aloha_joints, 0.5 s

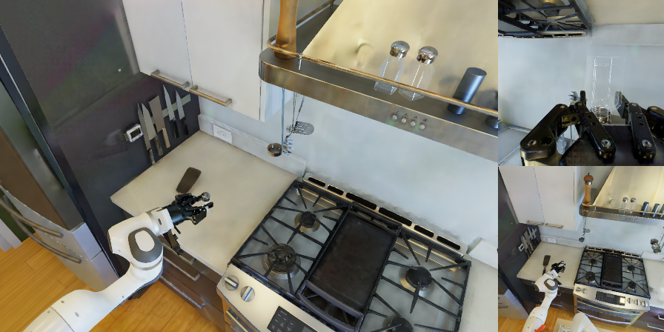R joints -39 -73 79 -140 -8 162 80, 487 338 265, 94 -29 -18, 29 96 -3, 47. Camera -29 -202 1164, 59 40 -70, 57 -82 0
[-0.681, -1.277, 1.375, -2.438, -0.146, 2.836, 1.392, 0.53]

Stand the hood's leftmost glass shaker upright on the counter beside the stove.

[-0.728, -1.439, 1.523, -2.507, -0.090, 2.891, 1.567, 0.07]
